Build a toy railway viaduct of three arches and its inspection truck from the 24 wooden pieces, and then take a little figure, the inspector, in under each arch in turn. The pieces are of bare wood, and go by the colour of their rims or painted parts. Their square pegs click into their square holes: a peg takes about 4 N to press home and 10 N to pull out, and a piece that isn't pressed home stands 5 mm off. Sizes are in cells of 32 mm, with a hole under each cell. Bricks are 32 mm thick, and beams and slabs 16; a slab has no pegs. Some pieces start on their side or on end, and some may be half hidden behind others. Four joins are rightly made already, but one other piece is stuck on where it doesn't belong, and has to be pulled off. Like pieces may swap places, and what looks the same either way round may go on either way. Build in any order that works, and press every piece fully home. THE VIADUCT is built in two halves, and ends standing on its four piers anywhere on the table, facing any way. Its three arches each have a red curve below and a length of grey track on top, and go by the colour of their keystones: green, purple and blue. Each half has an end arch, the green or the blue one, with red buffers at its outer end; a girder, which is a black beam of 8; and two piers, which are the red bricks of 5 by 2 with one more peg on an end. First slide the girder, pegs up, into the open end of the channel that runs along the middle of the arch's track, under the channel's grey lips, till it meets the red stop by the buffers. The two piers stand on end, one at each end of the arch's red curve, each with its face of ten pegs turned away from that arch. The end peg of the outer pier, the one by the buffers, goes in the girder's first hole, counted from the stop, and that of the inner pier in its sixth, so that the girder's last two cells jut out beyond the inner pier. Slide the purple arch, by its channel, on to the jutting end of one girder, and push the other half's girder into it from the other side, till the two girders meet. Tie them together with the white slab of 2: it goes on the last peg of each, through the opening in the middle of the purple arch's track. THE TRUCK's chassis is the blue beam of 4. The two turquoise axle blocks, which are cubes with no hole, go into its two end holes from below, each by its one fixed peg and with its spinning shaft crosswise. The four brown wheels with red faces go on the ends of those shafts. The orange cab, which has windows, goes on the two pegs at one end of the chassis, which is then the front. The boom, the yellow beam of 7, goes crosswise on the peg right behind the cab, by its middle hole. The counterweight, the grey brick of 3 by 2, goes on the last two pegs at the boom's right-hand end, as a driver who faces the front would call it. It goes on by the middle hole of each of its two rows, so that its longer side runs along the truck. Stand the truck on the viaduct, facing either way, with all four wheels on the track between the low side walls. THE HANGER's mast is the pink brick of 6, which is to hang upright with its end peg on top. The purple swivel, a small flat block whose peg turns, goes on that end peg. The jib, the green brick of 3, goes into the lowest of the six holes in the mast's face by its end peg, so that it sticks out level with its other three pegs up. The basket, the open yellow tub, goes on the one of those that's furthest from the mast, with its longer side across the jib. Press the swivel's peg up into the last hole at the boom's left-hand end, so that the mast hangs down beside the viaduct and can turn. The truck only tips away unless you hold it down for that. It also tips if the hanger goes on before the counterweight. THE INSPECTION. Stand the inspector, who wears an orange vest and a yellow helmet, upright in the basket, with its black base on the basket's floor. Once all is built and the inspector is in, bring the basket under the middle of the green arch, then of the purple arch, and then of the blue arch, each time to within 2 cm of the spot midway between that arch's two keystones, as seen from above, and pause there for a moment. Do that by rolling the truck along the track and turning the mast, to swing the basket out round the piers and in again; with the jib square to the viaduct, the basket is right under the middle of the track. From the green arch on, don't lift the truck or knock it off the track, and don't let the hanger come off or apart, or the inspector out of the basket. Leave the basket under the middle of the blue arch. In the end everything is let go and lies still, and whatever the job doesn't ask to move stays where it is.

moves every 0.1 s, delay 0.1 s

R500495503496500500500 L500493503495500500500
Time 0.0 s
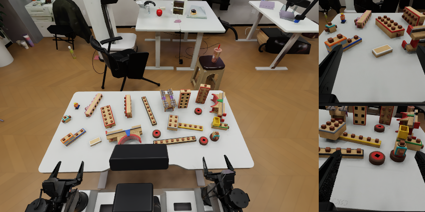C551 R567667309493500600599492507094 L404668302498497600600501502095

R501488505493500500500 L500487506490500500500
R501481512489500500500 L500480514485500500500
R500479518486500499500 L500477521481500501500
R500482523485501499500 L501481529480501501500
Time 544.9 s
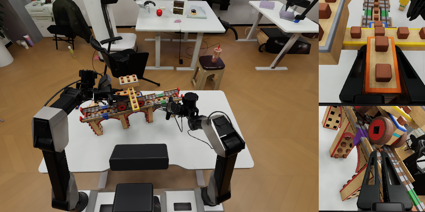C551 R495645366403505523516444581005 L462635376591530528531495405031

L501489498504501498490
L501489499504501498490
L501489498504501499490
L501489498504501499490
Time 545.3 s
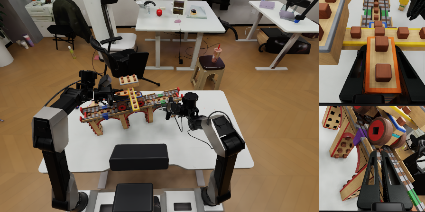C551 R495645366403505523516444581005 L462635376591529528531496405031

L501491498503501499490
L501495499
L500498500
L500499500
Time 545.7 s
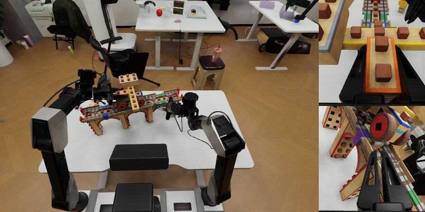C551 R495645366403505523516444581005 L462633376592528528530498405031

hold
L500501500502500500490
L500503500
L500507499501500500490
L500509499
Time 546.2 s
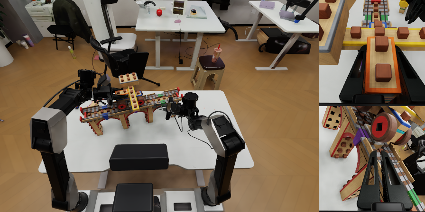C551 R495645366403505523516444581005 L462633376592527529530500405031

L500508499
L500507500
L500506500
L500506500
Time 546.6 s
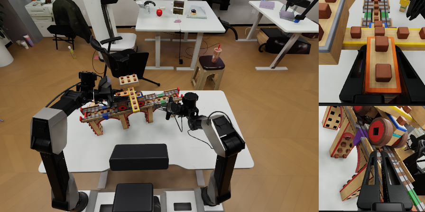C551 R495645366403505523516444581005 L462636376592526529530501405031

L499507500
L499505500
L499503500
hold
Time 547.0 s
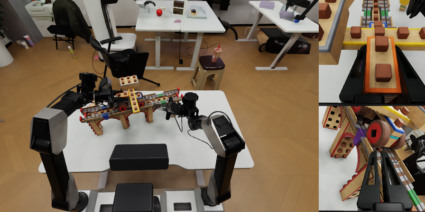C551 R495645366403505523516444581005 L462637376592527529530500404031

hold
L499501501500499500514
L500501501500500500512
L500501500500500500509
L499507500497499501500
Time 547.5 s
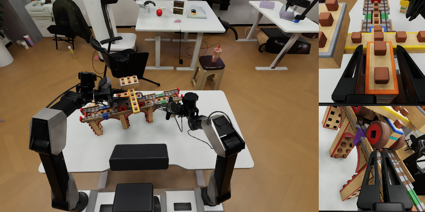C551 R495645366403505523516444581005 L462634376592525529529504404042

L499509501497499501500
L500506501
L495499499
L490491498
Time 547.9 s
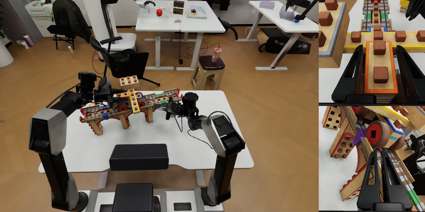C551 R495645366403505523516444581005 L462636375592526529529501404042

L484480497
L480474496
L476471499504497500500
L475471503506494501500
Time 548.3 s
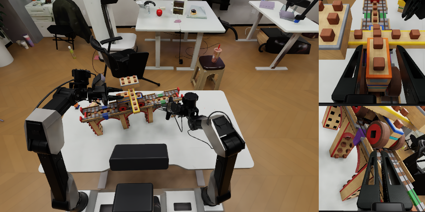C551 R495645366403505523516444581005 L456630374592527529530501405042

L475474509509490503523
L475476514512487504523
L472478512511486503512
L468479510509486502500
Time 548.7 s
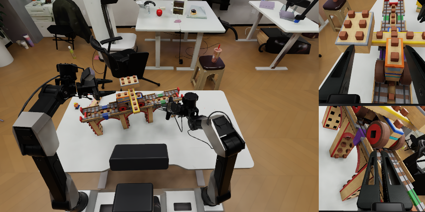C551 R495645366403505523516444581005 L446620378585526545543514411064

L475486506505489501500
L474488504503489500500
L469488503502488501500
L467487502503488501500
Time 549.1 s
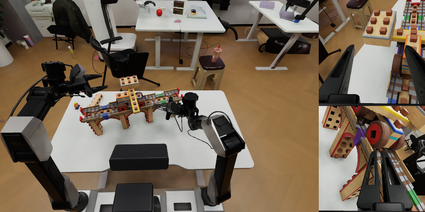C551 R495645366403505523516444581005 L436615380576524560556521420064

L466488500502487500500
L464489498501487500500
L465490498501487500500
L464491498501487500500
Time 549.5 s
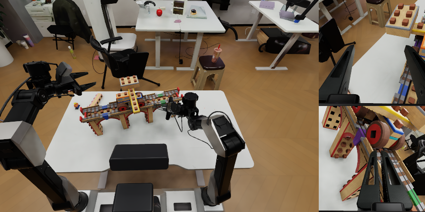C551 R495645366403505523516444581005 L420610380563524574571522433064

L463494497501486500500
L466495498501487500500
L467501498501487501500
L465507500501486502500
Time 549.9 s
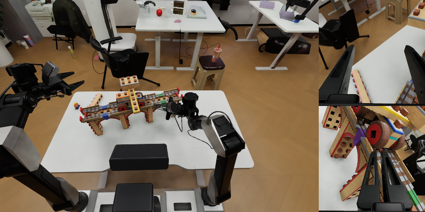C551 R495645366403505523516444581005 L409609379550523583580523445064

L468510500500488501500
L473517502499490501500
L474524504499489502500
L475528504498489501500
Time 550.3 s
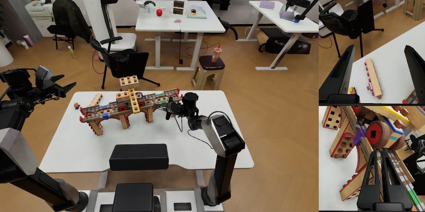C551 R495645366403505523516444581005 L397614379535524590588525459064

L480531505496492500500
L483533506495493500500
L485534507494494499500
L488538508493495498500
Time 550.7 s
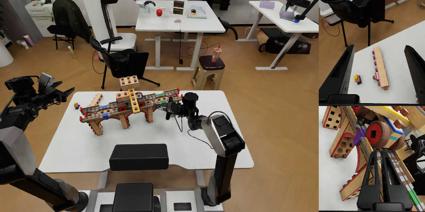C551 R495645366403505523516444581005 L389627381524530592592524468064

L489539508492495498500
L491538507491495498500
L492538506491496498500
L494538505492497498500
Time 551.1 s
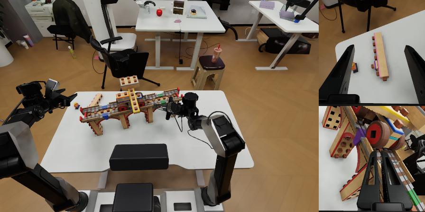C551 R495645366403505523516444581005 L385640384520538590594518472064

L494539504491497498500
L495539503491497498500
L496539502491496498500
L497539501490496498500
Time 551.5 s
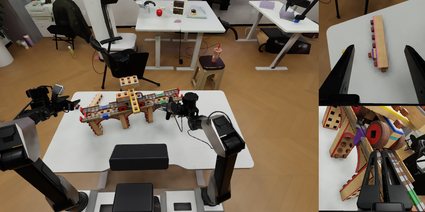C551 R495645366403505523516444581005 L382655385517548586596512474064

L498539500490497498500
L499539499490498498500
L499540497490498498500
L500539496490497498500
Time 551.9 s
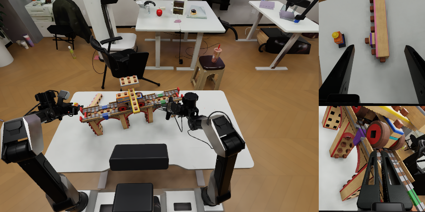C551 R495645366403505523516444581005 L381670385515558580597506477064

L500534496491497498500
L501528497493498499500
L500522498495499499500
L501516499496499499500
